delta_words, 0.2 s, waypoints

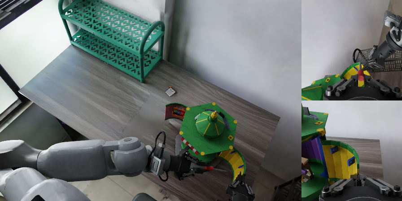R 342 934 241, 34 50 79, 92 0 -39, 4. L 185 798 224, 87 50 4, -24 48 -85, 14. Camera 1073, 0 86 52, 100 0 0

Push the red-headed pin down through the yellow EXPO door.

R right 0 tipaway 0 close 4 L right 4 up 15 away 1 tipaway 6 cw 6 tipleft 4 close 14
